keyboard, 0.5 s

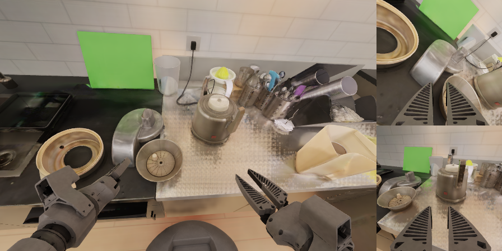R 203 404 148, -34 43 84, 93 0 38, 38. L -190 462 202, 8 58 81, 76 -56 33, 31. Camera 563, 6 76 64, 100 -7 0

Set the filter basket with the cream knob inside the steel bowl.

L> d6 f1 s1 l1 z2
